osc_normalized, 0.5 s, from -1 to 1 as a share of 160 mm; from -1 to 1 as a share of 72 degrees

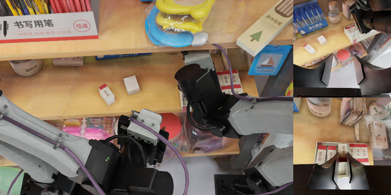R 270 -112 65, 91 -6 -42, 8 -95 31, 19. L 114 26 116, 93 -34 -16, -35 -93 -7, 53. Camera -249 6 853, 51 4 -86, 2 -100 -3

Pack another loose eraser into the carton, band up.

[-0.008, -0.012, -0.097, 0.229, 0.015, 0.022, 0.85, -0.004, -0.005, -0.009, -0.005, 0.002, -0.003, -0.24]
